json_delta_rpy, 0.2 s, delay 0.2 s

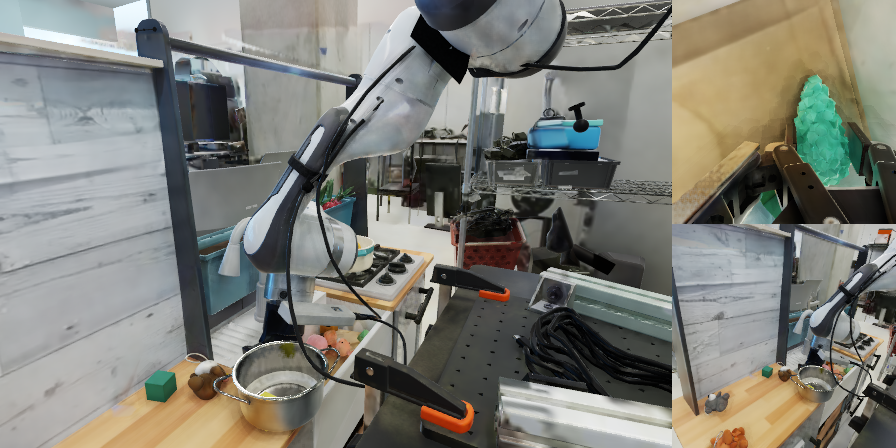R 595 3 -77, -9 36 -93, 32 89 32, 39. Camera 209 417 382, 51 -82 -25, -85 -53 0

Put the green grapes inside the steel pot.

{"arm": {"position": {"x": -5.1, "y": -4.6, "z": 27.0}, "rotation": {"roll": -0.9, "pitch": -0.2, "yaw": -0.6}, "grip": 0.00}}
